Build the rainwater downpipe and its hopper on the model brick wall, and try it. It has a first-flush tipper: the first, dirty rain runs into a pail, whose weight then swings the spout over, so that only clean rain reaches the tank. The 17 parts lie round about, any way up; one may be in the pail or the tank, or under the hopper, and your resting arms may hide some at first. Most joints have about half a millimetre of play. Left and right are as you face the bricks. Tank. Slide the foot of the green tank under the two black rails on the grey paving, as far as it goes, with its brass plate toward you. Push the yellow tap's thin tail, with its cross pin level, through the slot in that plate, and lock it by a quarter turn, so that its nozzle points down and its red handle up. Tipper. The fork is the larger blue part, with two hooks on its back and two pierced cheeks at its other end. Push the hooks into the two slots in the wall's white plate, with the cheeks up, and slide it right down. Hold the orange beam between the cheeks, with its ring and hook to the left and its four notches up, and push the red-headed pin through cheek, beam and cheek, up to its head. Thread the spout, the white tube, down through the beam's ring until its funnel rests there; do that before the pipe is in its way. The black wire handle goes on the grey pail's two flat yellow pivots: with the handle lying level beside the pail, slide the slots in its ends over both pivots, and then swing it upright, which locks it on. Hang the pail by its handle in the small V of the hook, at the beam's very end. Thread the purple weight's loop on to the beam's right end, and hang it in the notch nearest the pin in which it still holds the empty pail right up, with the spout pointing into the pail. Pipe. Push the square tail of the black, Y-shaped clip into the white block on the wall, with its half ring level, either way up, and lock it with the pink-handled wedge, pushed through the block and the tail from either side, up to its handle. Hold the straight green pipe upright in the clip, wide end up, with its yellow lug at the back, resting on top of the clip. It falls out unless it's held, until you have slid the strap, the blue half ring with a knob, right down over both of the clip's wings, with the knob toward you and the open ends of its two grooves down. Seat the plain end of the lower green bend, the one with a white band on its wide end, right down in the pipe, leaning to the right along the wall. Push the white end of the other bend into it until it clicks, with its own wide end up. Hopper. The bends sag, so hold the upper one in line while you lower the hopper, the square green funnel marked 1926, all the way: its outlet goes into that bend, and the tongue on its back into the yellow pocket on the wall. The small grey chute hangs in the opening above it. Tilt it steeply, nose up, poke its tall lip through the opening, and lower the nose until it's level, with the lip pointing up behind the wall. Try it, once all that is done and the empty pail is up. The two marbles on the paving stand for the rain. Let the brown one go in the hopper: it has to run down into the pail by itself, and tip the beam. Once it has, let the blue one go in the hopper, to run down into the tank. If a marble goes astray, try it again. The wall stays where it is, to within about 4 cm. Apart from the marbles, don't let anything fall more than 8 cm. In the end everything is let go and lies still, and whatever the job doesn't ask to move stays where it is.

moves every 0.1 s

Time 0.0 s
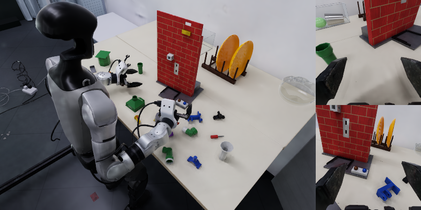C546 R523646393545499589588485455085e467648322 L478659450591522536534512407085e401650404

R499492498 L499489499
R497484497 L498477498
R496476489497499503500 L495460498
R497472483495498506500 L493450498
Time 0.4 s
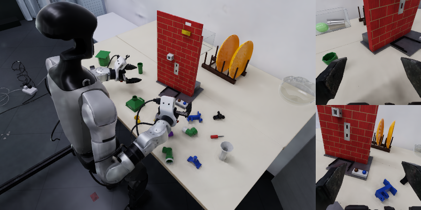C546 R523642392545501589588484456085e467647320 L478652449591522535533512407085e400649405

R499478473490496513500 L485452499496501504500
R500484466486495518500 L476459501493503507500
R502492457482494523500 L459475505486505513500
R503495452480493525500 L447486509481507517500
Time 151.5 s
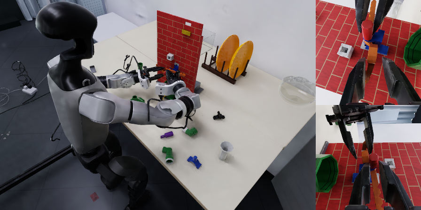C546 R510637430462501593502400501012e507619355 L508641436597479514524596483025e419646421

hold
hold
R501500500500500500514
R501500500500500500510
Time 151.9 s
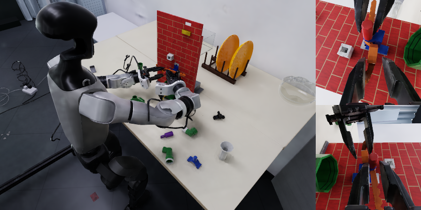C546 R510636430463500593501400501018e507619355 L508641436597479514524596483025e419646421

R501500500500500500507
R499502500
R498502500
R499502500
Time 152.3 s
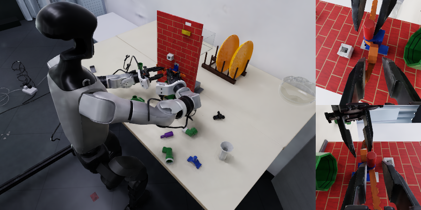C546 R511636430463500593501400501021e507619355 L508641436597479514524596483025e419646421

hold
hold
hold
hold
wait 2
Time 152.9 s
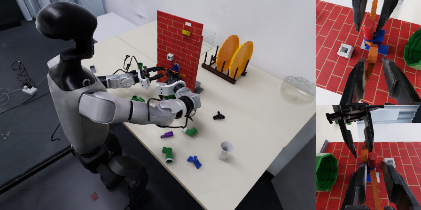C546 R511637430463501593501400501021e507619354 L508641436597479514524596483025e418646420

R503499490 L490503499
R507500480 L480505497
R510500472498502499500 L472503501498499500500
R512502470495503498500 L470500506496497499500
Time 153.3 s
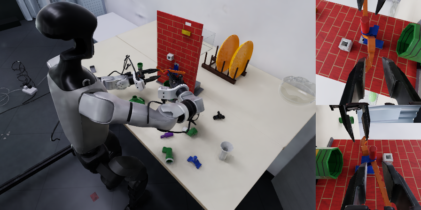C546 R514637423464504593500400504021e508618348 L501644436597481516522596482025e412647419

R516502464488509493539 L467496523488493499500
R521503460481513489539 L465494538482489500500
R525502454476518485524 L459493548475486500535
R524502454473518484506 L454494550470486499535
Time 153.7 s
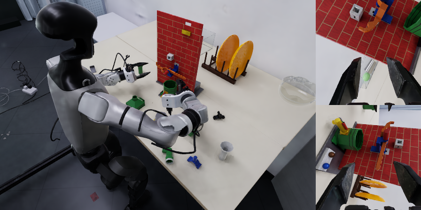C546 R523640407483533593487406531059e507610330 L488643448594488533525590463047e402645417

R527504449471520483500 L449496545465487496521
R528506448471521483500 L446496540463489493500
R530508445471522483500 L446495531462492490500
R531508444470522483500 L446493525462493487500
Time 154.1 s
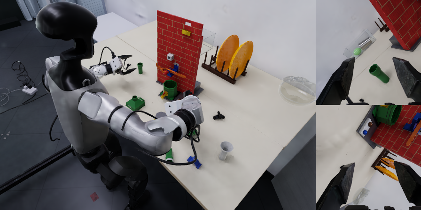C546 R534642387517564575480428566060e501598318 L469644461588500548537563431059e392642412

R532508443470522482500 L451491515462495485500
R532509441469522482500 L454490508463495484500
R534509438468522481500 L470492494467497493500
R534508437468522481500 L483495483471500502500
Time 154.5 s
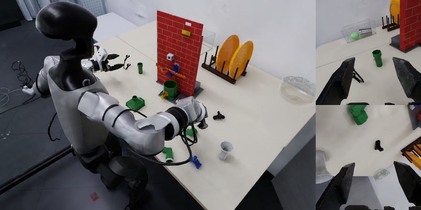C546 R545645368547579540488461591060e497592314 L455642462585510551548523415059e384638407

R534506438469522481500 L495499478480502509500
R532504440470521481500 L498502481488502511500
R526502451476517485500 L499502489494501508500
R519502462481513488500 L498502496497500504500
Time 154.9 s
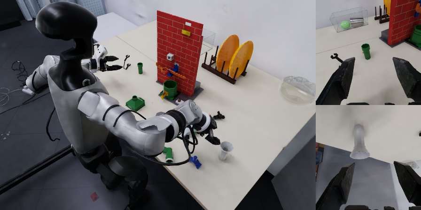C546 R554647351567575504504492600060e498593314 L455642457585525546544515411059e379633408

R512500475489508493500 L497502500
R507499485494504496500 L497502501
R504499491497502498500 L497502501
R503499492497502498500 L497502501
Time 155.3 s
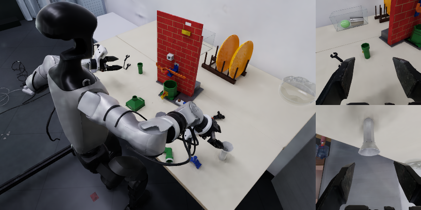C546 R556647348569572497507497600060e498594315 L455642457585526546544514411059e379633408

R503499492497502499500 L498502501
R502500493 L498501501
R502500495
R501499498
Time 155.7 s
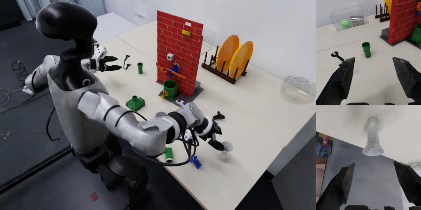C546 R556647346570572495509499600060e498594315 L454642457584526547544514412059e379632408

R501498499
hold
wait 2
R504505500
R507510500
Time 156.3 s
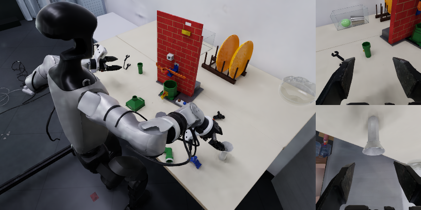C546 R557647346570571494509499600060e499595315 L454642457584526547545514412059e379632408

R510514500
R510515499
R510515499499500500500
R510514499
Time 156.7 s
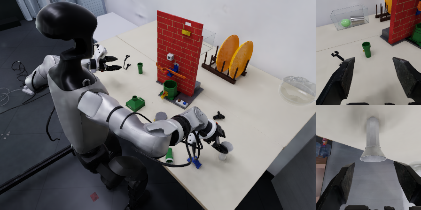C546 R560651346570571494509499600060e501598317 L454642457584526547545514412059e379632408

R506510499
R503504499
R500502500499499500460
R499502501500499501460
